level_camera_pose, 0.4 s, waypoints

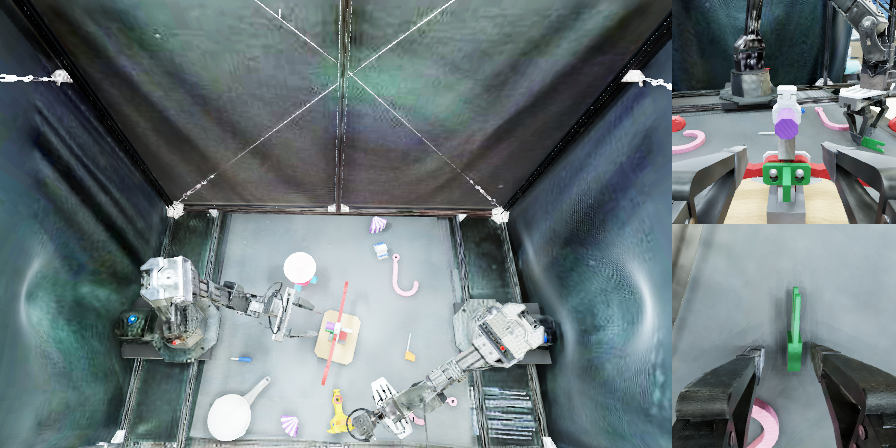R 162 1224 0, -8 100 -5, -46 0 89, 33. L -39 1103 220, 97 2 -23, -23 0 -97, 54. Camera 1240, 1 90 44, 100 -1 0
R541806250492600495454500589033 L490776305597502477477500403054

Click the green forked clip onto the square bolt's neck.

R541807251493600496454500589032 L490775305597502477477500403055
